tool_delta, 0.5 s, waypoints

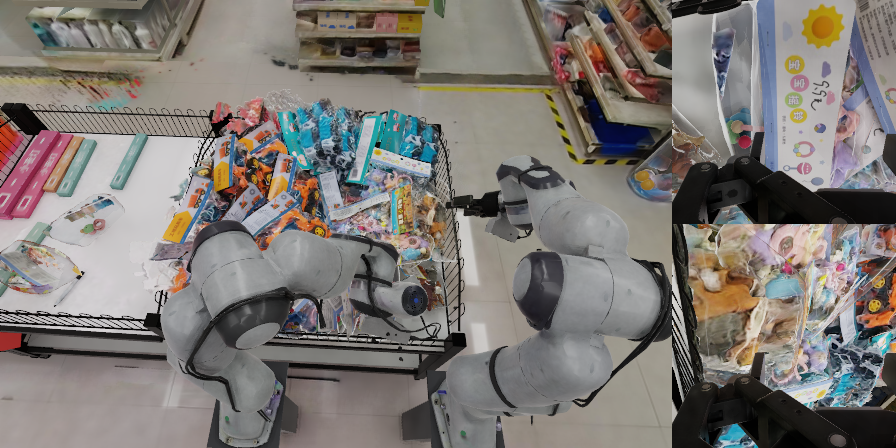R 375 994 642, -59 73 34, -79 -60 -8, 88. L 118 1122 387, -15 93 32, -95 -23 22, 88. Camera 1343, -1 86 51, 100 1 0

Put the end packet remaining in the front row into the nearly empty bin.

R500500500500500500499 L505488507504498498500
